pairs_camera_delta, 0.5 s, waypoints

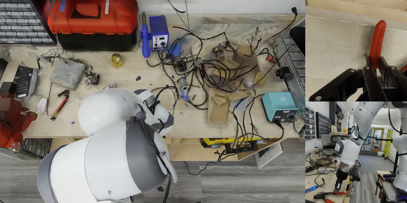R -107 109 963, -4 16 99, -99 14 -6, 18. Camera 936, 0 -45 -89

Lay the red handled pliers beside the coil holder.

position x=-6 y=-22 z=+14 rotation rx=+0.5 ry=-0.9 rz=+0.0 grip=-18
